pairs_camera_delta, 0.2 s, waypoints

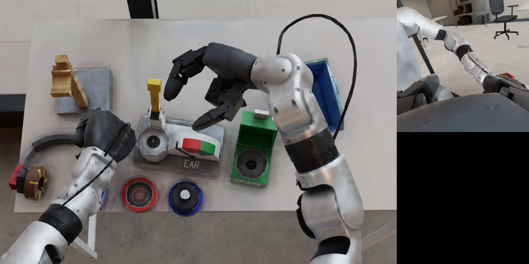R -21 -34 812, -74 67 -3, -60 -65 46, 55, tips -28 53 130, -29 118 127, -56 47 56. L -181 27 1040, -45 14 88, 62 -67 42, 37, tips 12 56 126, 11 99 131, 44 34 51. Camera 1029, 0 -34 -94

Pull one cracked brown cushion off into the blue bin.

R: position x=+0 y=+0 z=+0 rotation rx=+0.0 ry=-0.1 rz=+0.0 grip=+5 thumb thumb_x=+0 thumb_y=+1 thumb_z=+0 index index_x=+0 index_y=-1 index_z=+0 | L: position x=-3 y=+2 z=+12 rotation rx=+0.0 ry=+0.0 rz=+0.5 grip=-4
